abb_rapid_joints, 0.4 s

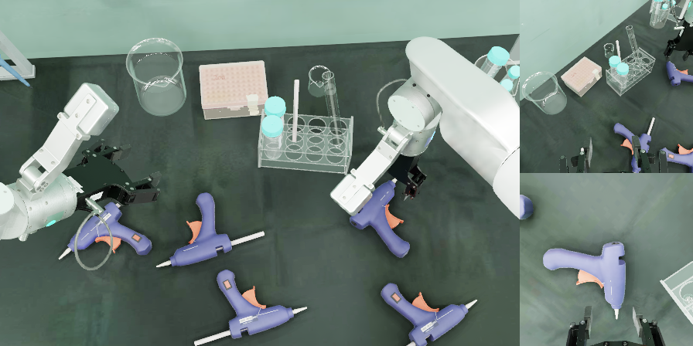R joints 89 15 -118 -45 15 -15 70, 539 -145 65, -1 0 -100, 71 70 -1, 50. L joints -76 77 79 -110 -71 35 -18, 483 231 246, 56 -52 -64, -68 -74 0, 51. Camera 68 78 1071, 44 -1 -90, -2 -100 0
T_ROB_R: MoveAbsJ [89.1,14.7,-117.9,-44.6,15.3,-15.2,69.5], vmax, fine, tool0;
T_ROB_R: g_MoveTo 50.5;
T_ROB_L: MoveAbsJ [-76.2,77.1,78.7,-109.7,-70.9,35.1,-17.7], vmax, fine, tool0;
T_ROB_L: g_MoveTo 51.2;

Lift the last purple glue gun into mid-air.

T_ROB_R: MoveAbsJ [88.2,12.0,-121.1,-40.9,17.5,-17.0,68.1], vmax, fine, tool0;
T_ROB_R: g_MoveTo 50.9;
T_ROB_L: g_MoveTo 50.6;
